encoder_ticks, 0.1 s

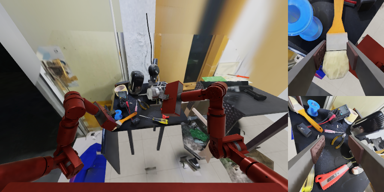R joints 151 -95 -100 -93 37 102 -50, 539 -56 141, 52 62 -58, 83 -23 50, 46. L joints -122 -100 129 -121 -20 126 -7, 471 167 15, 28 -32 -90, -75 -66 0, 36. Torso joints 584. Base. Head 0 37. Camera 107 1 513, 79 0 -61, 0 -100 0
3767,969,915,985,2473,3205,1473,46,657,908,3512,666,1825,3476,1964,36,584,0,0,2048,2048,2470

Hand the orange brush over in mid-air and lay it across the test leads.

3767,969,915,985,2473,3205,1473,46,656,917,3520,665,1817,3468,1956,0,584,0,0,2050,2048,2470
